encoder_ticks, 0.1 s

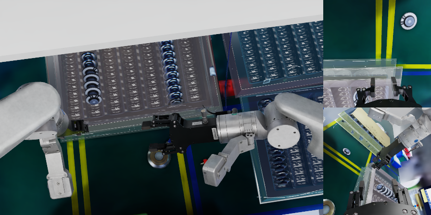R joints 32 54 -68 -110 -1 -24 20, 295 50 193, 5 97 -24, 67 15 72, 53. L joints -98 55 123 -110 22 -30 -58, 339 241 108, 1 0 -100, -6 100 0, 31. Camera 170 49 1021, 22 -3 -98, -12 -99 0
2409,2662,1274,801,2037,1772,2271,53,929,2677,3447,799,2296,1706,1384,31

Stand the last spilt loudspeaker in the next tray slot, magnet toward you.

2409,2662,1274,801,2037,1772,2271,53,923,2693,3463,831,2245,1642,1369,32
